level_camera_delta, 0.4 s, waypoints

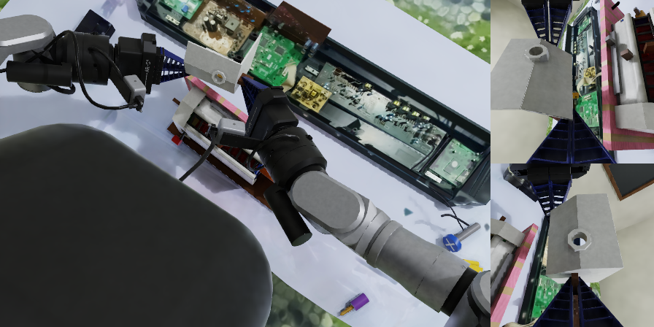R -2 730 286, -47 37 80, 28 -80 53, 8. L -100 762 323, 94 33 -1, -28 80 -53, 3. Camera 989, 0 98 18, 100 0 0

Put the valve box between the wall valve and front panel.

R501501500500500500492 L500500500500500500512
